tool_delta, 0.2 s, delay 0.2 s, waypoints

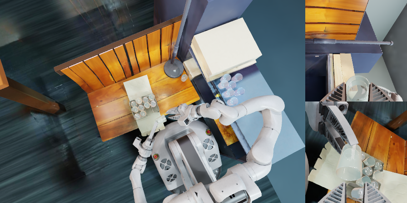R 106 1143 100, -61 80 0, -56 -43 71, 27. L 26 1193 44, 36 -33 87, -17 -94 -28, 36. Camera 1468, 0 99 16, 100 0 0

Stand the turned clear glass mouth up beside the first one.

R502498500500499499501 L498500499499501499495
